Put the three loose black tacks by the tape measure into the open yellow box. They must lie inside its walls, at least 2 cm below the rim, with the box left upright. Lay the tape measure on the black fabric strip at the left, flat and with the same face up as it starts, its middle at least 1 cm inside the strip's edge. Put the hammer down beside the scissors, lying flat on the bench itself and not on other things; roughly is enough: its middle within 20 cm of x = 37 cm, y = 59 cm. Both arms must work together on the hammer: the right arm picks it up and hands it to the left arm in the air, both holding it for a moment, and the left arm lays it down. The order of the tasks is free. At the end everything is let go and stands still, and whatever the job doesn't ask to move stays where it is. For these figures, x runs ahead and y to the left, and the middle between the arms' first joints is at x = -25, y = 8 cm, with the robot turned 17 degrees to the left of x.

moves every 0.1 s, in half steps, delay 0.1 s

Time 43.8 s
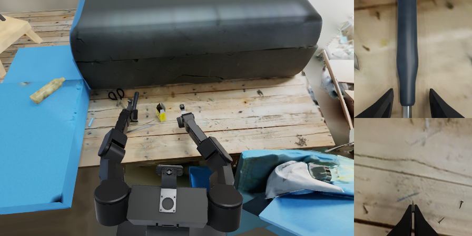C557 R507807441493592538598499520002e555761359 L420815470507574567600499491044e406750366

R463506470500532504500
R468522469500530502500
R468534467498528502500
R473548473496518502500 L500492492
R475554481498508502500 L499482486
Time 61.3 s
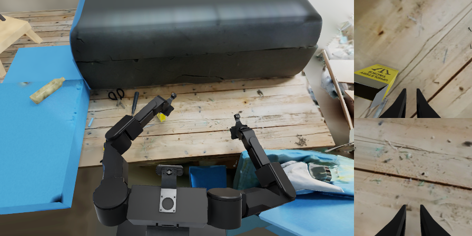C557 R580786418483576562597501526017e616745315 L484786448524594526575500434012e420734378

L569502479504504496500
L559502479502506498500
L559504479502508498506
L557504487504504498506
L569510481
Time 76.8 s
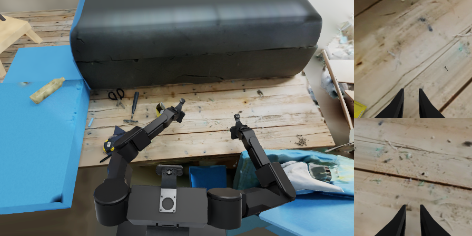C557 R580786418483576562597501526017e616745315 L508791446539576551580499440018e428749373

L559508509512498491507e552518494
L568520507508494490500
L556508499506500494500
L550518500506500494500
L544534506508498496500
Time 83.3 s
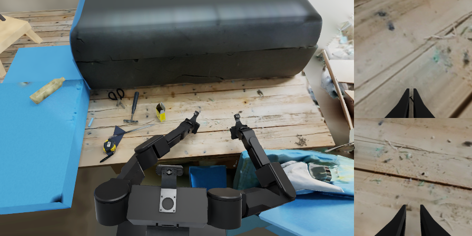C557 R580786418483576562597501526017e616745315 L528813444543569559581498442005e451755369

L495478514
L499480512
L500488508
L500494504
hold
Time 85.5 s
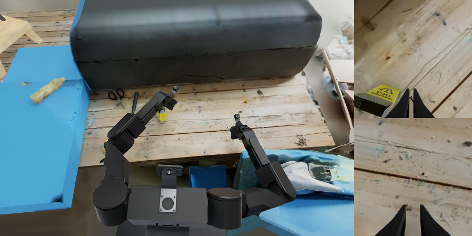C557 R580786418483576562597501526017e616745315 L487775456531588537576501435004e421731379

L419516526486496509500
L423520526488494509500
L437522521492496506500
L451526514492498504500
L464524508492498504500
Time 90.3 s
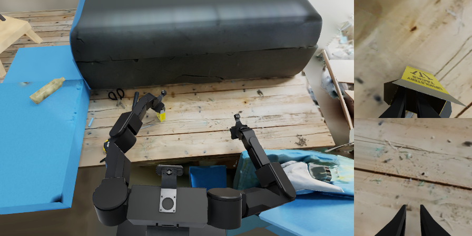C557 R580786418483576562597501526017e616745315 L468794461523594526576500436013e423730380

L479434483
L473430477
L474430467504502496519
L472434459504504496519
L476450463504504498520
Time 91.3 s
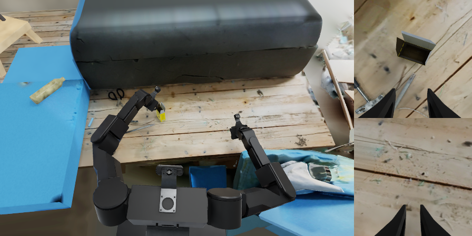C557 R580786418483576562597501526017e616745315 L460774451523593527576500435038e402731374

L492498498
L492498498
L492498498
L494500500
L500500500
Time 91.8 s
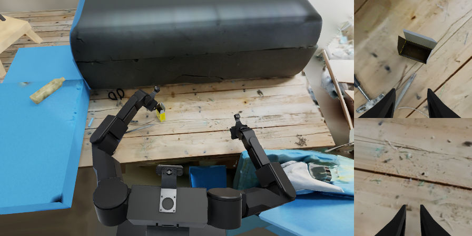C557 R580786418483576562597501526017e616745315 L459774450523593528577500436038e402731373

hold
hold
hold
hold
hold
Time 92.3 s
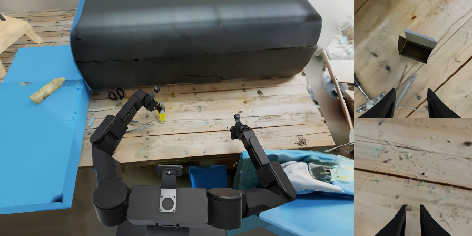C557 R580786418483576562597501526017e616745315 L459774450523593528577500436038e402731373

hold
hold
hold
hold
hold
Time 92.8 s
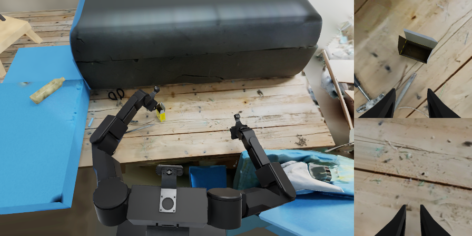C557 R580786418483576562597501526017e616745315 L459774450523593528577500436038e402731373

hold
hold
hold
hold
hold
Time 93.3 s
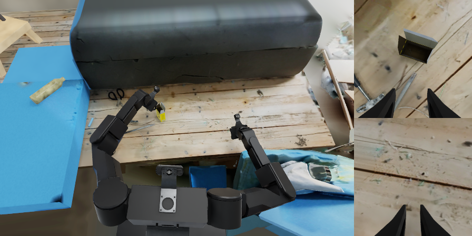C557 R580786418483576562597501526017e616745315 L459774450523593528577500436038e402731373

done
